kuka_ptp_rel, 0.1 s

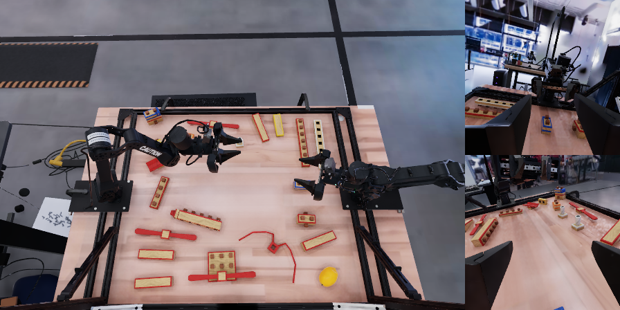R joints 2 12 -2 1 20 13, 49 -222 136, 30 93 -21, 93 -34 -15, 80. L joints 22 109 41 77 26 -18, 104 -6 211, -7 -99 14, -97 11 22, 44. Camera -301 15 1024, 42 0 -91, -1 -100 0

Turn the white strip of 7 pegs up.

L: PTP_REL {A1 0.06, A2 1.91, A3 2.99, A4 -0.78, A5 0.15, A6 -0.24}
L: GRIP(43.7)
